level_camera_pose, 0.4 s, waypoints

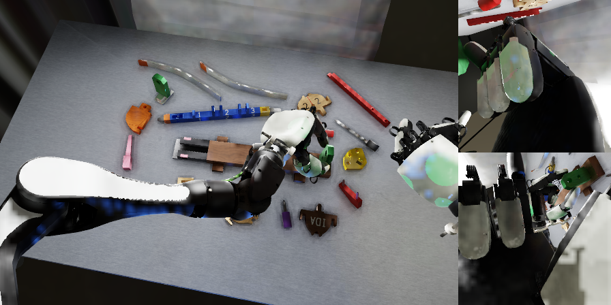R 353 566 265, 15 81 57, 75 28 -60, 96, tips 35 136 68, 37 13 82, 24 77 -1, 40 74 -13, 55 71 -26. L 194 683 296, 87 48 -9, 12 -3 99, 32, tips 20 -99 83, 22 -44 89, 15 -74 13, 32 -73 3, 49 -72 -7. Camera 750, 0 92 40, 100 0 0
R588642316515581557575528440096t500500500i500500500m500500500r500500500l500500500 L548671324587548491512497599032t500500500i500500500m500500500r500500500l500500500

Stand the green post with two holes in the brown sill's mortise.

L547673324586550491512498599044t500497501
